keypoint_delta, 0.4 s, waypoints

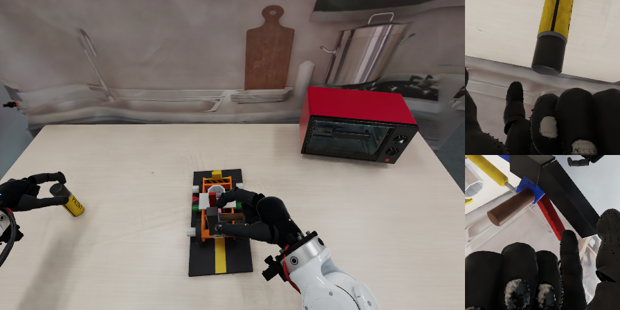R -30 427 242, -100 -1 -5, 5 2 -100, 28, tips -7 -135 193, 0 -175 189, -4 -127 90, 6 -125 86, 10 -127 69. L -471 550 382, 61 71 35, -48 -3 88, 48, tips -39 128 192, -31 184 187, -11 134 94, -1 132 79, 10 126 67. Camera 699, -1 73 68, 100 2 0

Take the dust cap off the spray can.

R500500500500500505500501496t501500500i500501500m500500500l500500500 L467504495478501515500497519m500500500
